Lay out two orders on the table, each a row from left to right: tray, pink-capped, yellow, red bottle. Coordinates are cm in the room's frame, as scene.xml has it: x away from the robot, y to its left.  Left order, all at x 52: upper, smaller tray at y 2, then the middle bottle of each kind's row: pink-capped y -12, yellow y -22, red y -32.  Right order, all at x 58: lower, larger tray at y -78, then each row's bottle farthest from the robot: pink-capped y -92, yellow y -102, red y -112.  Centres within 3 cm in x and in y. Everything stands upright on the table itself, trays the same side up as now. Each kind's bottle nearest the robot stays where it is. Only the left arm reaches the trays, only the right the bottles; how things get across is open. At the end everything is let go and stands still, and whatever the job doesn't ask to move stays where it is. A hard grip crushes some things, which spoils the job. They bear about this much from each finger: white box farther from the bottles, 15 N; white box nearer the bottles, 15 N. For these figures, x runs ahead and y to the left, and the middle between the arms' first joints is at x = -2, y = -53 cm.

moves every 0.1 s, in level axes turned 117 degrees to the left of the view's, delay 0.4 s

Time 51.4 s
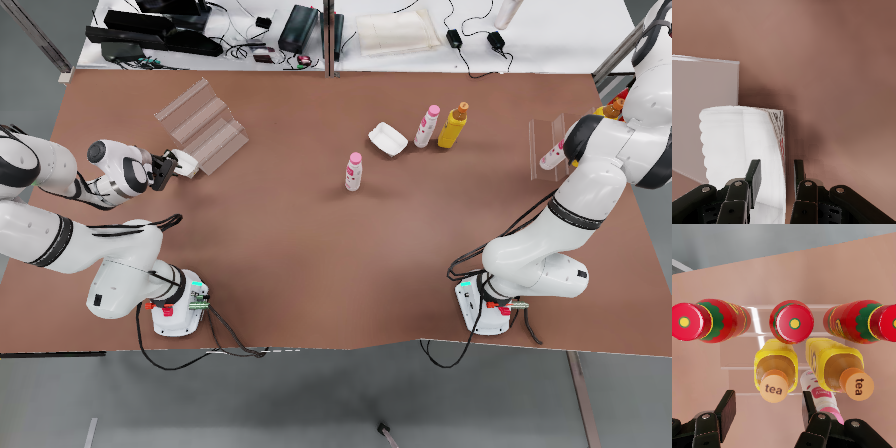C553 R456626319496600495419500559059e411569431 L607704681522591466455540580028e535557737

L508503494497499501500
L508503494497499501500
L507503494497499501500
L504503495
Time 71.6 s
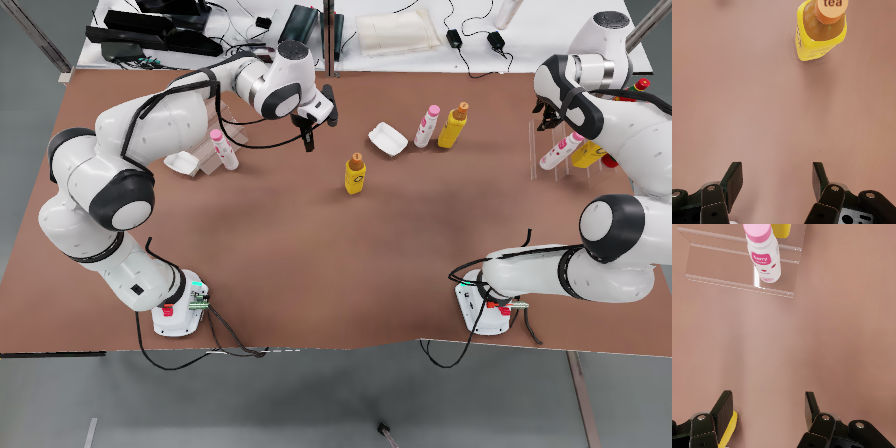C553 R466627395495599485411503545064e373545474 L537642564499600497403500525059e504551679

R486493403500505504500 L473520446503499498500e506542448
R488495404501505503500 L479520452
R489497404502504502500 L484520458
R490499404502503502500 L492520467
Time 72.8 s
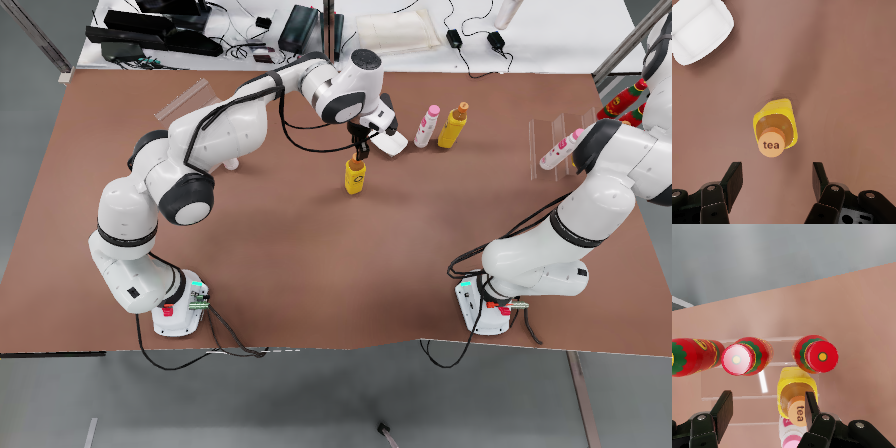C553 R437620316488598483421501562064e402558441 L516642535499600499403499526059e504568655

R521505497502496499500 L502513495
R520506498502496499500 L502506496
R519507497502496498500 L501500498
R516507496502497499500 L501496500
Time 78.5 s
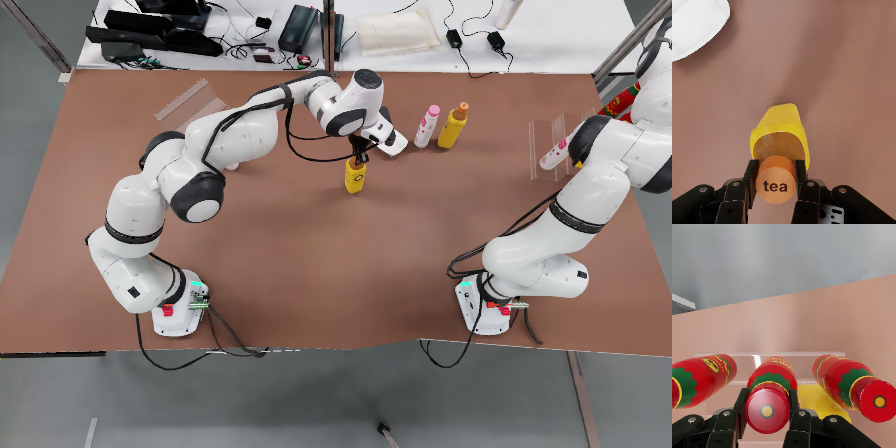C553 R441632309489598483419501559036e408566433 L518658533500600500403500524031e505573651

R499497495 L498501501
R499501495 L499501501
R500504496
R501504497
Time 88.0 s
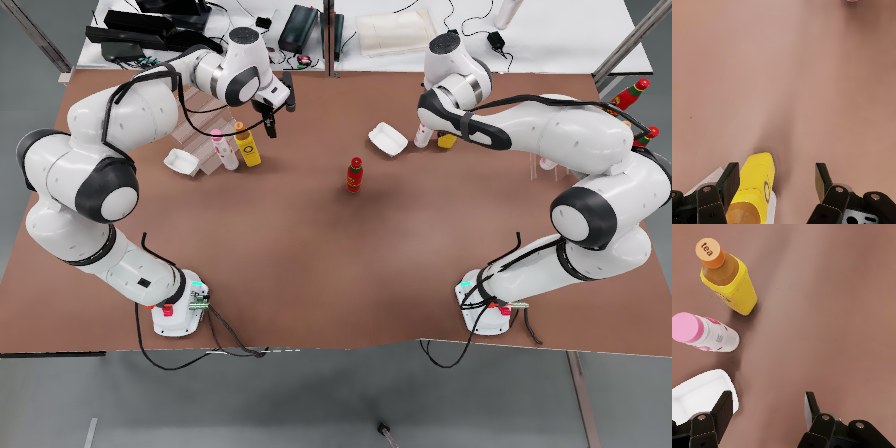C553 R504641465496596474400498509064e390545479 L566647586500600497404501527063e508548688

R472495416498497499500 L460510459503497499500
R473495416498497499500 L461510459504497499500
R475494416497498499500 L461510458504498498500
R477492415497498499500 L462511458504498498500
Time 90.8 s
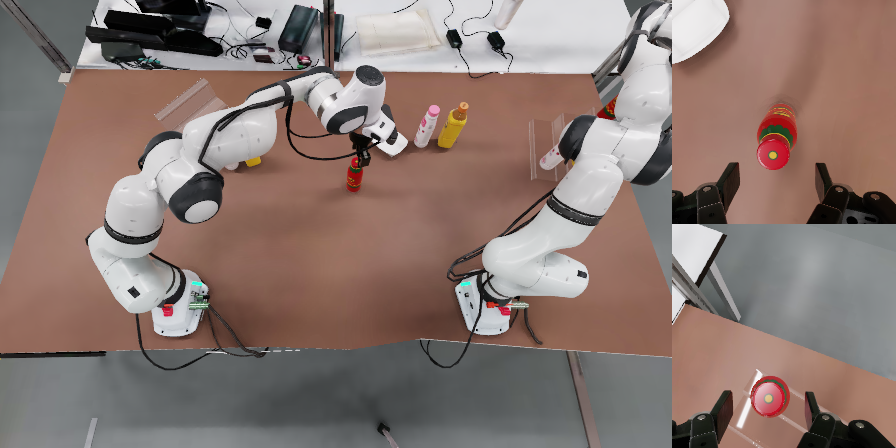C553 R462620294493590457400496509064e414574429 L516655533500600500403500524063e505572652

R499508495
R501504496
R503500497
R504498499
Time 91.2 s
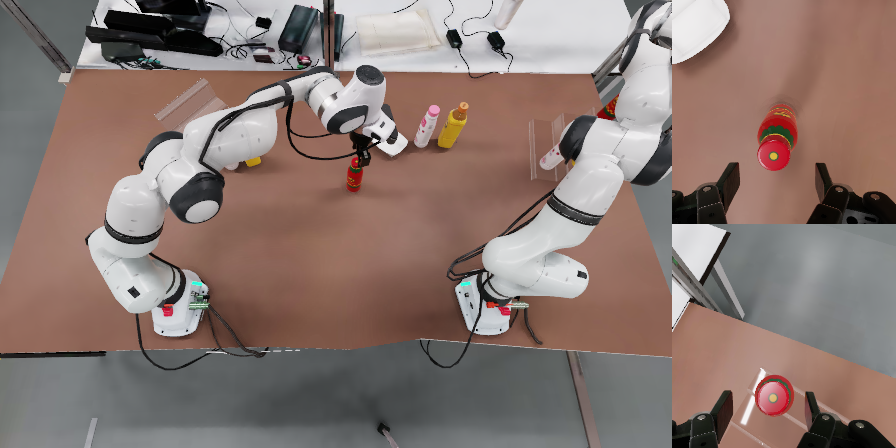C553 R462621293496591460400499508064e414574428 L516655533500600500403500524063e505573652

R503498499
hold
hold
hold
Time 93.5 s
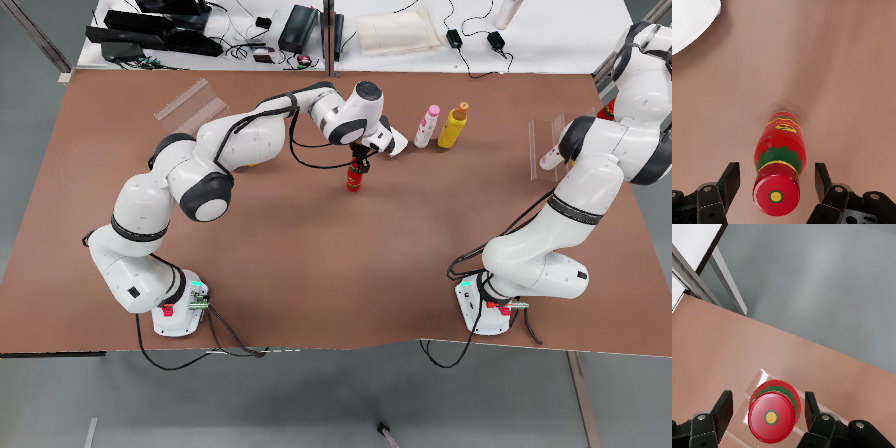C553 R463636292498592460400500506049e415575427 L518671532500600501403500524047e506577649

R499479499499500501464 L499478500500501500463
R499475498 L499474500
R499478498 L499478500
R499483497 L499483500
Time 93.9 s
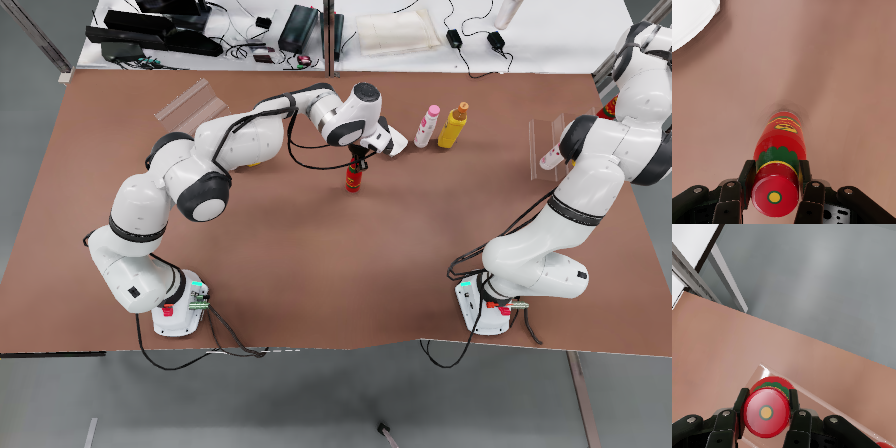C553 R462636293498592460400501507036e414574428 L518671533500600500403500524037e506576649

R499487496 L499489499
R499490495 L499493498
R500491495 L499494498
R500491494 L499494498
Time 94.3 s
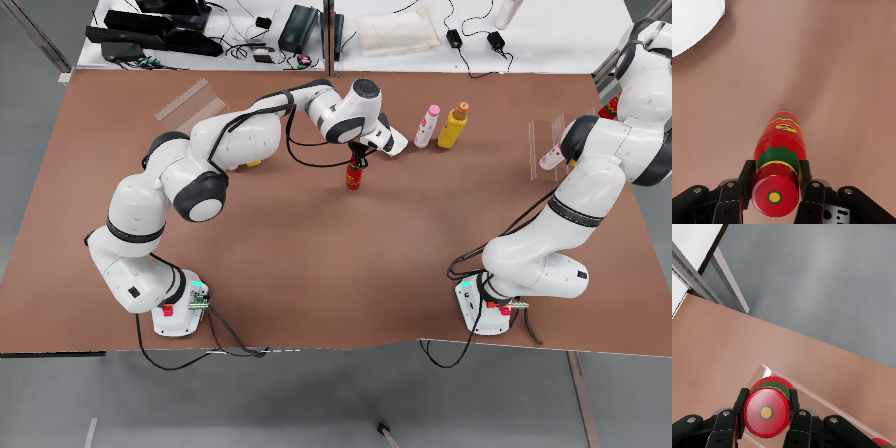C553 R462632294499592460400502507036e413572429 L518666533501600500403501524037e506574651

R500491494 L499493497
R501492493 L499493496
R501495492 L499495496
R501499493 L499498496
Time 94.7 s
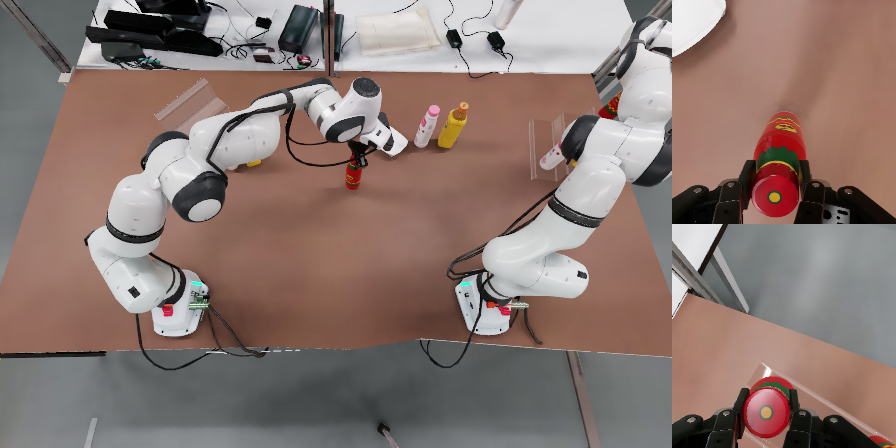C553 R462631295498592461400502508036e413572429 L518666534501600500403500524037e505574651

R501502494 L499502497
R500502496 L500503498
R499501498 L500504498
R498499499 L500504498
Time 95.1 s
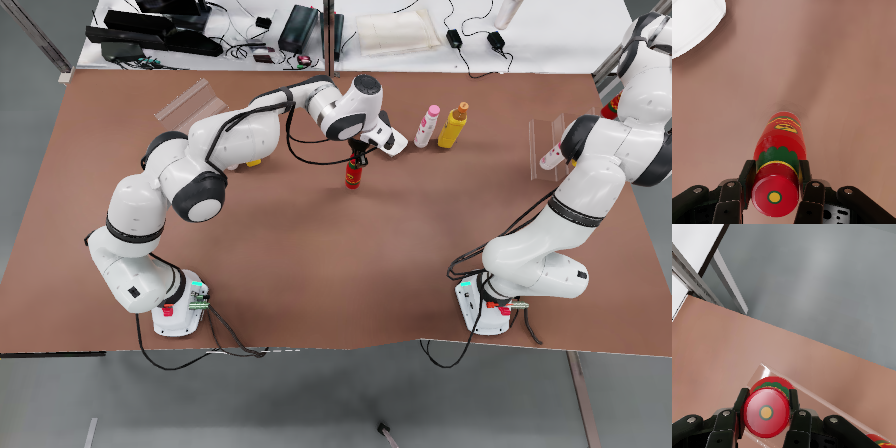C553 R462629294498592460400501508036e414573429 L518663533500600500403500525037e505574651

R498498500 L500503498
R498498501 L500502498
hold
R500500502
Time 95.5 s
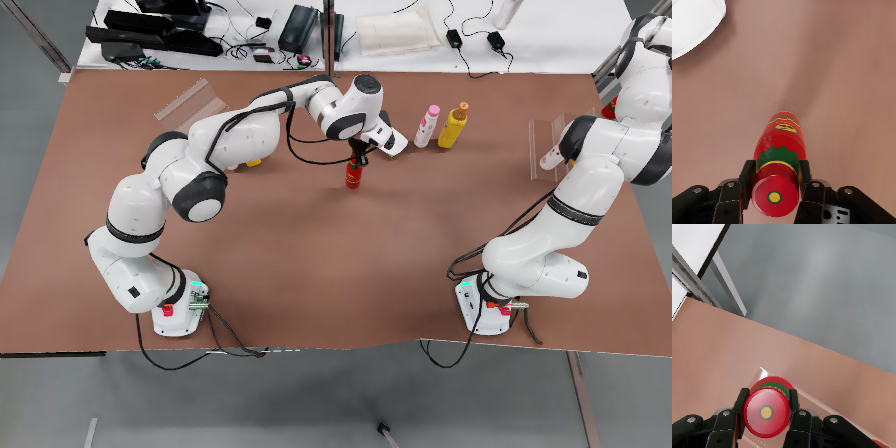C553 R462630293497591459400500507036e414574428 L518663533500600501403500525037e505574651

R501500502
R501500502
R501500502
R501500502
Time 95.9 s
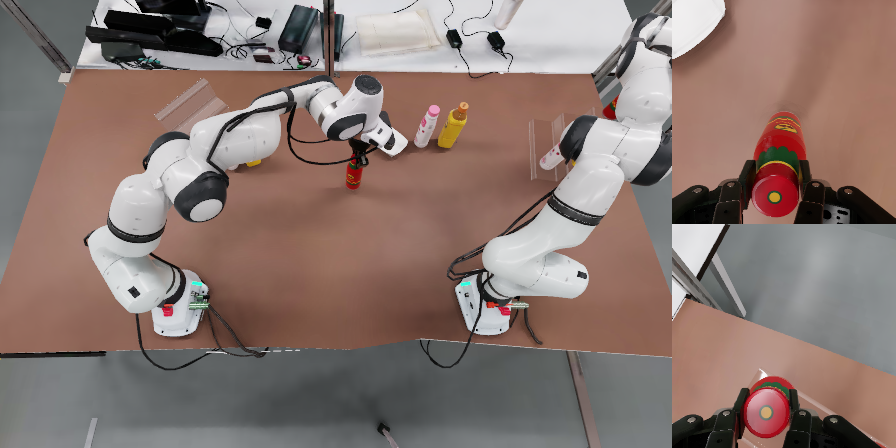C553 R462629292497591459400500508036e414574428 L518664533500600501403500525037e506575650

R505500512 L504500505
R509500521 L509500509
R520500544 L521500519
R528501564 L530500530
R536505583 L541499543
R538509594 L547497554
R534519598 L550495562
R530526596 L549494565
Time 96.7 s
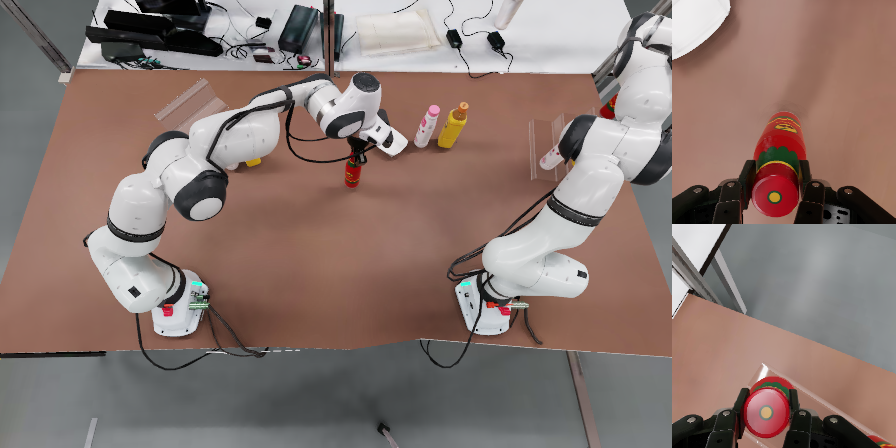C553 R466629298496591459400498506036e414570433 L523665534500600501403500525037e508573652

R526535592 L547494566
R524539588 L545495566
R524542586 L543496565
R525543584 L543496563498498502490
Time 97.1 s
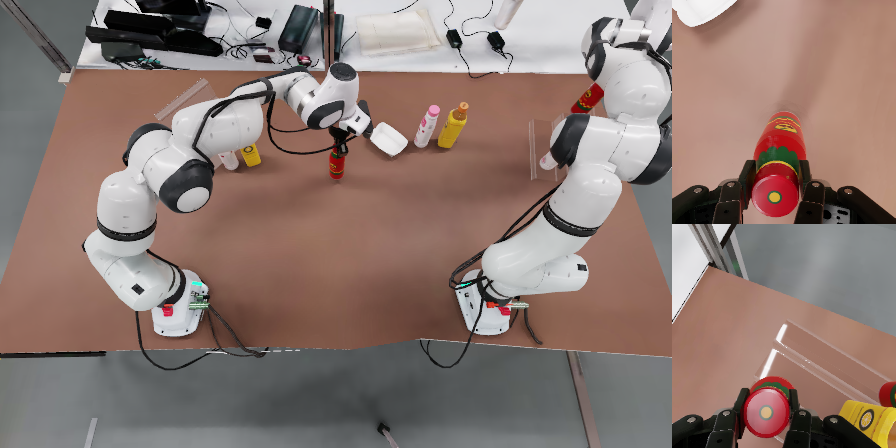C553 R479631321496591459400498506036e414562445 L537665544501600501403501526037e511568657

R527542584 L542497562498498502490
R528540584500502497490 L542496561498498502490
R529536585500502497490 L539496558498498502490
R530533585 L537496555497498503490
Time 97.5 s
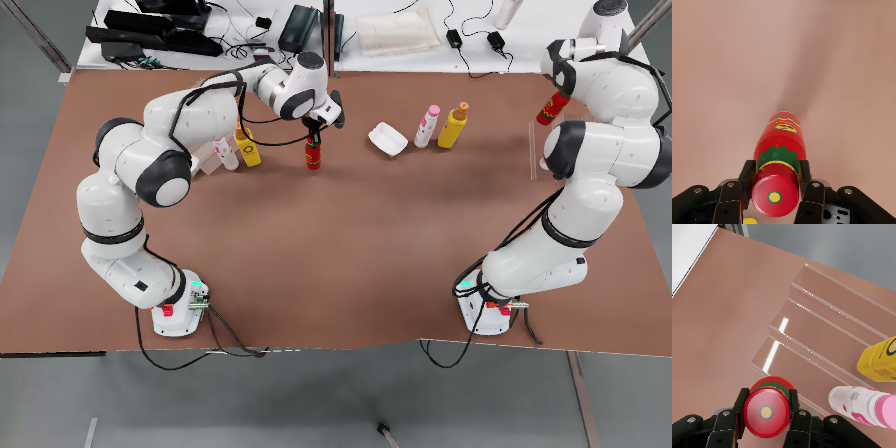C553 R490642346495591459400498506036e411556456 L555664560502600502404501526037e515561666

R529526583 L529499547497498503490
R528520580 L522501540497498502490
R521520564 L510509529497498502490
R513523548 L501517520497498502490
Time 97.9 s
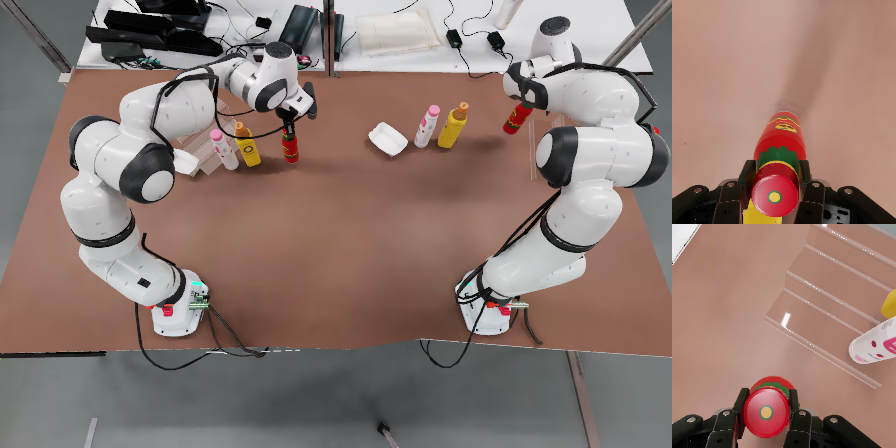C553 R501654370495591459400498507036e411554462 L571664575502600503404501526037e517557673

R502524527 L494517513497498502490
R497524511 L492516509497498502490
R496519502 L492510506497498502490
R497513499 L494505505497498502490
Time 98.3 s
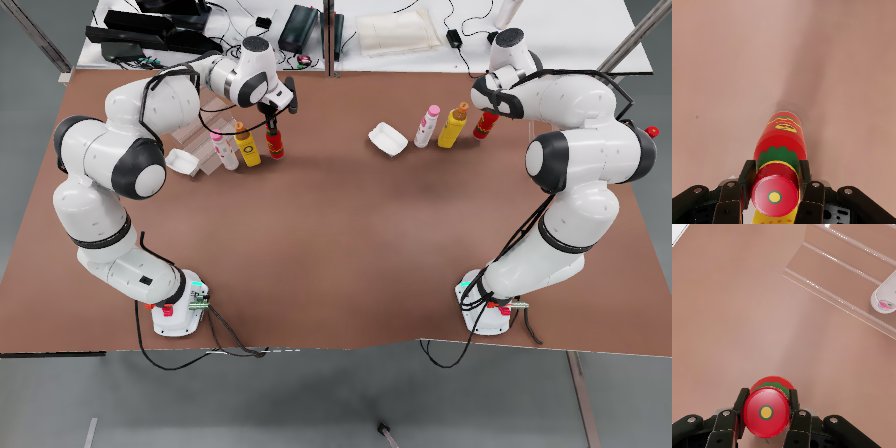C553 R511661393497591460400499506036e414554467 L581666585502600503404501526037e519556677

R498509498 L494503504497498502490
R499506498 L495502504497498502490
R499505498 L495502504497498502490
R498505498 L494502504497498502490
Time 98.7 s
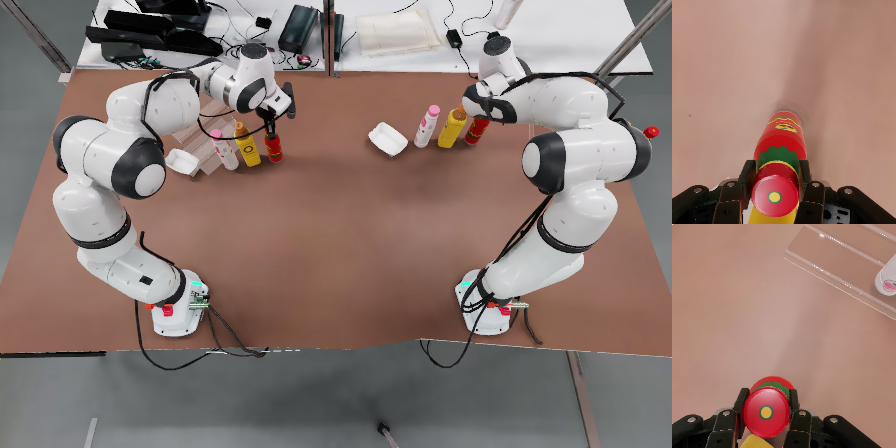C553 R511666398496592460400498506036e414554468 L581670586502600503404501526037e519556677

R498505498 L495501505
R498505499 L496499505
R499503500 L496498505
L496498504
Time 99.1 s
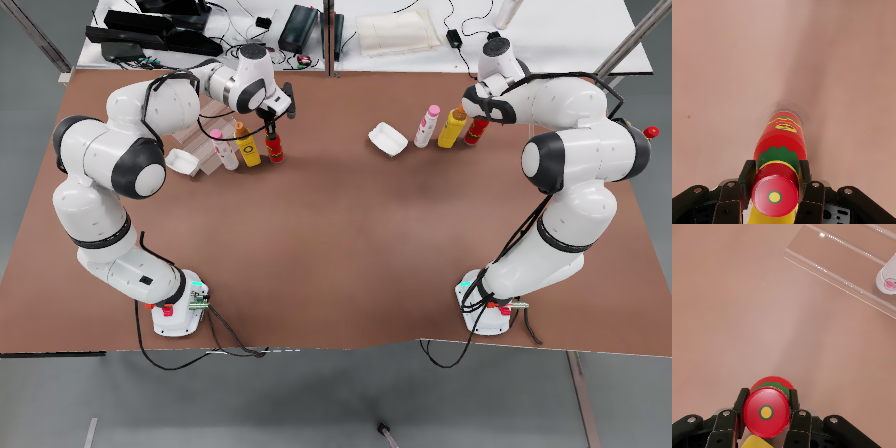C553 R512667398497591460400499507036e415554468 L581670586501600502403500526037e519556677

L496498503
L498498501
hold
L501498499
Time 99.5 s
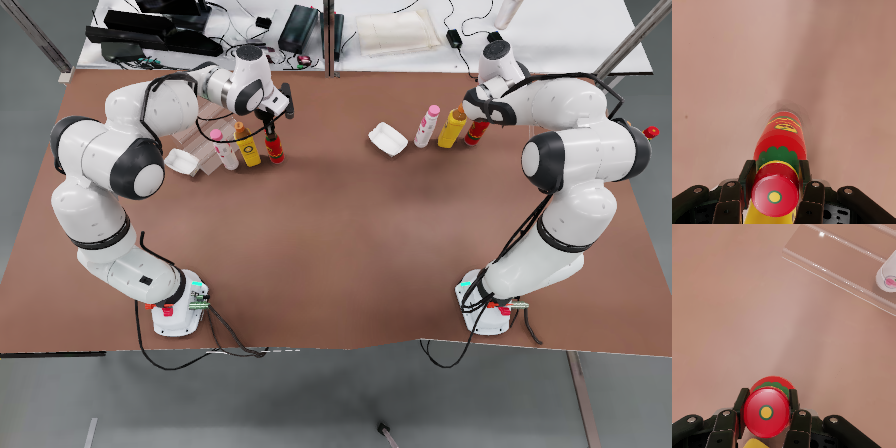C553 R511668398497591459400500508036e415555468 L580671587500600500403500525037e518555678

L502499499
L502499499
L501499499
L501499498
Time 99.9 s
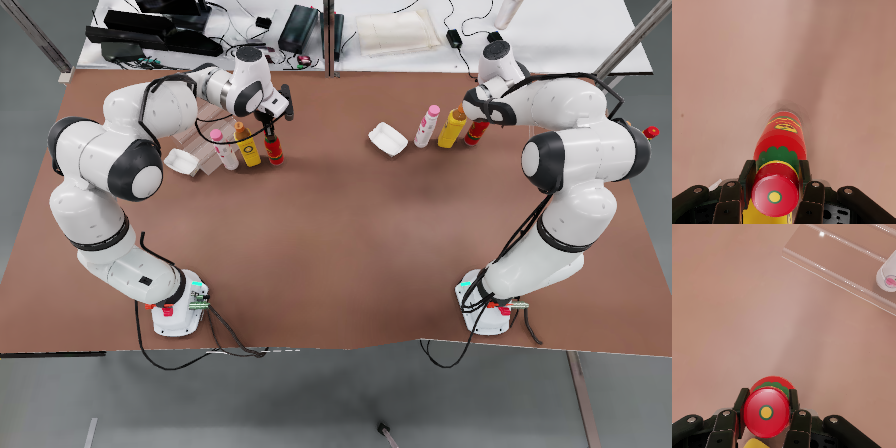C553 R511668398497591459400500508036e415555468 L579670588500600500403500525037e518554679

hold
hold
hold
hold
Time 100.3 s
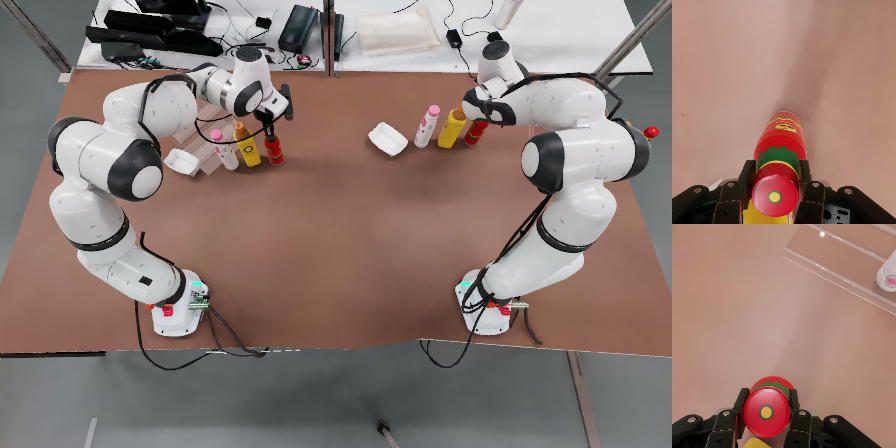C553 R511668398497591459400500508036e415555468 L579670588500600500403500525037e518554679

R500500500500500500528 L501500498500500500527
R500500500500500500528 L501501498500500500527
R500491500500500500528 L501492499500500500527
R500482500500500501522 L500484499500500500520
R497470501501500501509 L498472502501500500507
R494460503 L496463505
R478454511 L481458512
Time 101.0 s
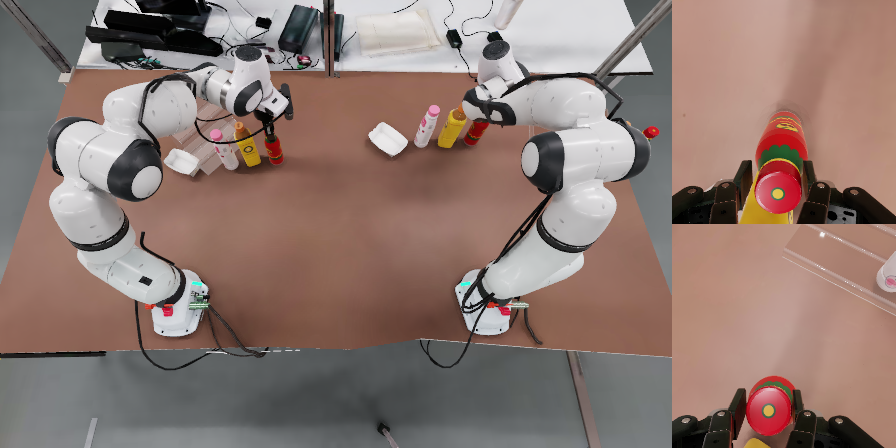C553 R512667398498591459400501508055e414554468 L580669587500600499403501525056e517554679

R463452519502498502500 L467457518
R450459525502498502500 L454464524
R441467531502498502500 L446472529
R445480530503498502500 L452484529502498501500
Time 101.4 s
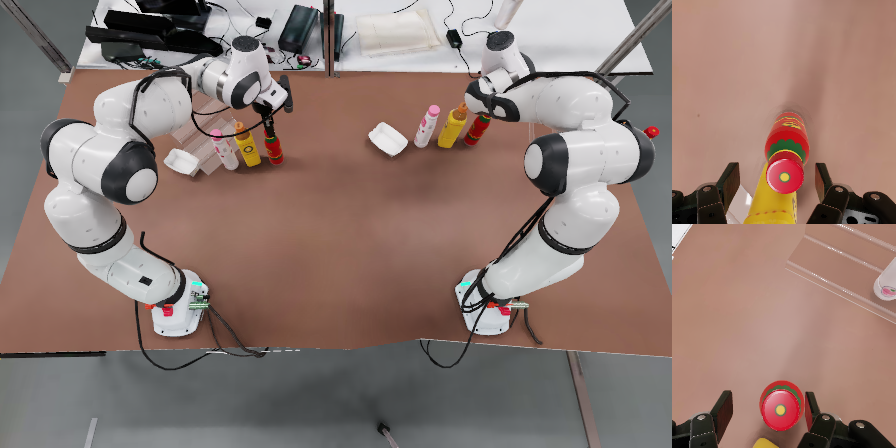C553 R512657397498591458400502509064e410552469 L580658587501600498403502525063e514552683

R453489527503498502500 L460493527502497501500
R468497521502499501500 L475501521502497501500
R480503515 L486507516502497501500
R488506512 L493511511503497501500
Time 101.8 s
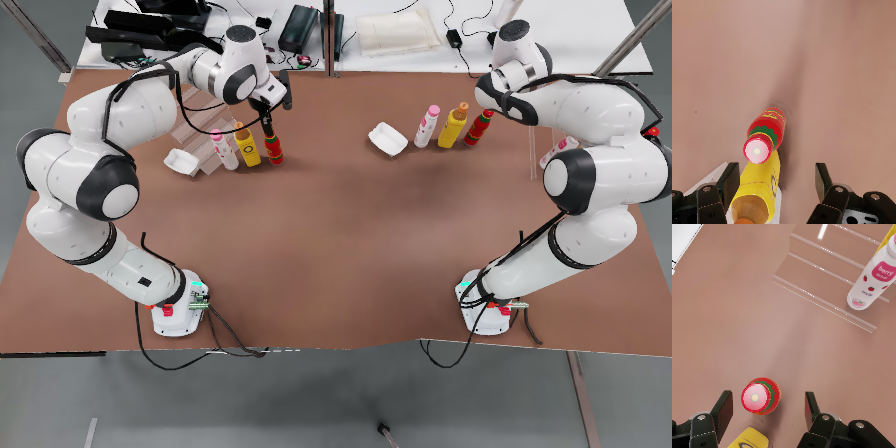C553 R501643401497591458400501509064e397548470 L568645590501600498404502527063e508547691

R492507510 L495512508503497501500
R493506509 L496511507502497501500
R494505509 L496510506502497501500
R494504507 L497509505502497501500
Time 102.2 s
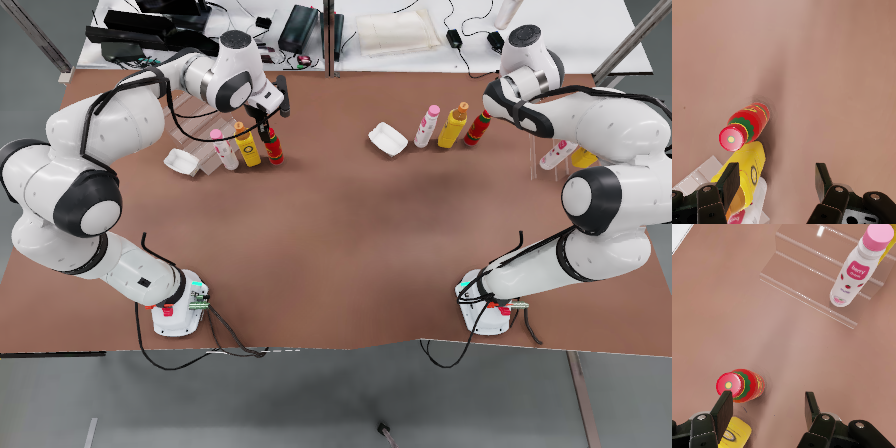C553 R495641404498591459400502508064e388545471 L562642594501600498404502527063e504545696

R495502505 L498506503
R495499502 L500503501
R496498500
R498498498 L502500499
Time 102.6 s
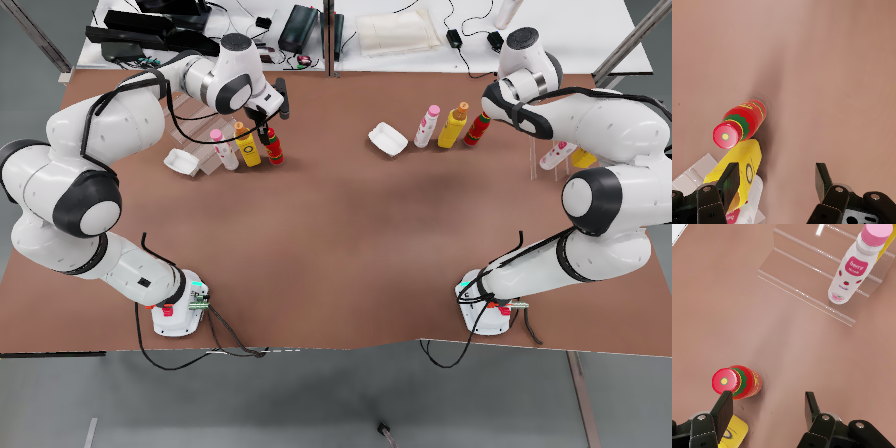C553 R494643406497591459400501508064e388545472 L561644595500600500403500526063e504545696

R499499498 L502500499
R500501498
R501501499
R501501499
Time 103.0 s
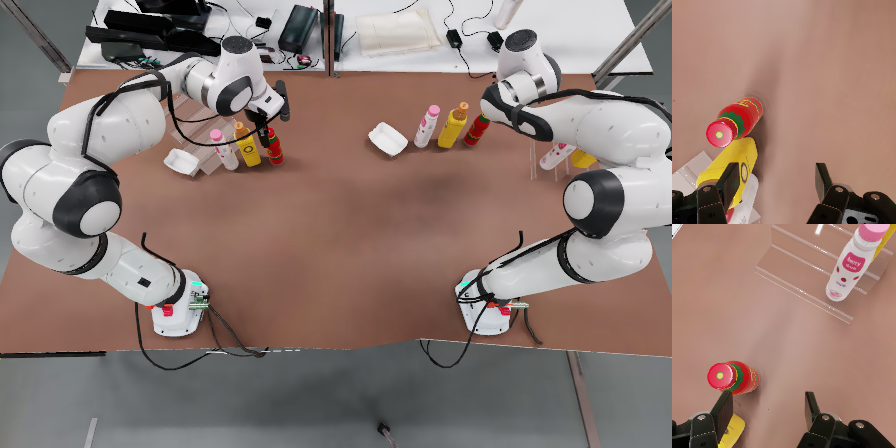C553 R493643407497591459400500508064e387545472 L561645596500600500403500524063e503545696

hold
hold
hold
hold
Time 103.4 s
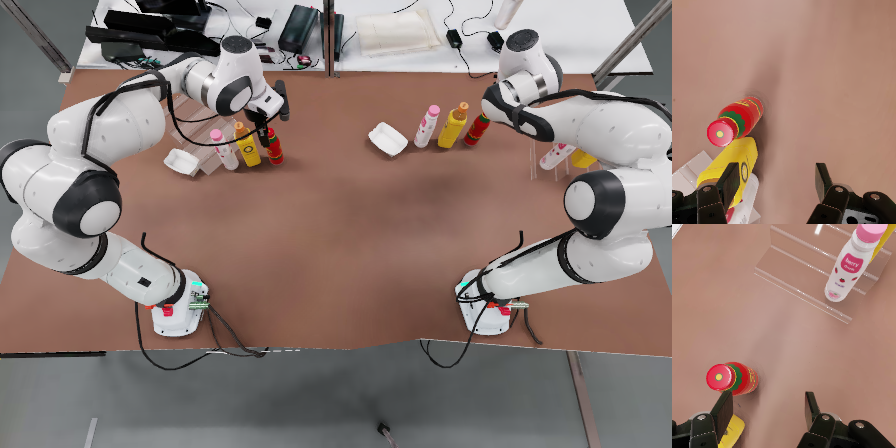C553 R493642406497591459400500508064e386545472 L561645596500600500403500524063e504545696

hold
hold
hold
hold
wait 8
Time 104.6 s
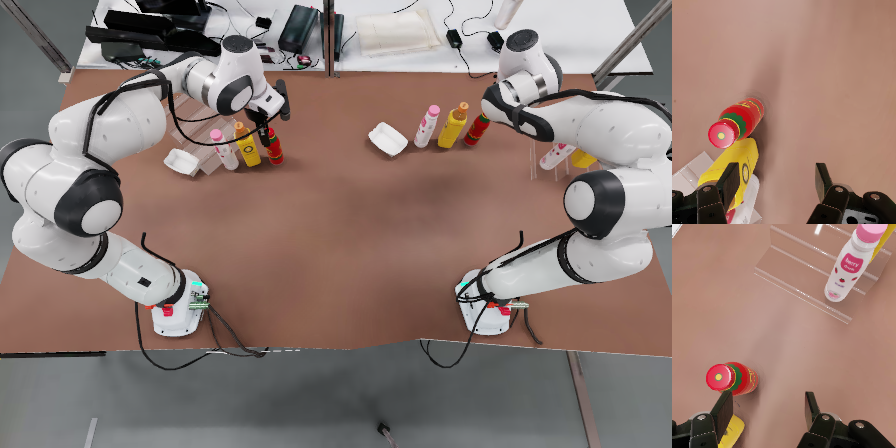C553 R493643406497591459400500508064e386545472 L561645595500600500403500524063e504545696

done
